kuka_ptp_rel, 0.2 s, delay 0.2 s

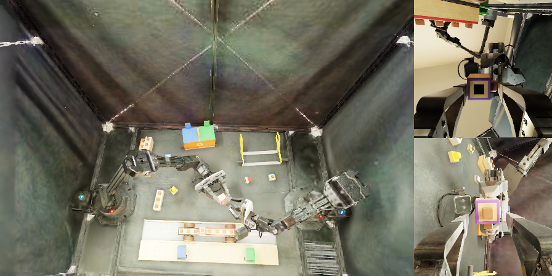R joints 28 -6 51 -102 57 60, -13 -76 174, 47 84 -27, 36 10 93, 47. L joints 25 37 9 -103 86 -51, 9 -56 167, -81 -58 11, 57 -81 -13, 42. Camera -224 7 1240, 44 1 -90, 3 -100 0

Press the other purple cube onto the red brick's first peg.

R: PTP_REL {A1 -0.86, A2 0.29, A3 -0.28, A4 -0.70, A5 -0.65, A6 0.23}
R: GRIP(48.0)
L: PTP_REL {A1 -0.03, A2 -0.06, A3 0.02, A4 -0.02, A5 -0.02, A6 -0.03}
L: GRIP(0.0)
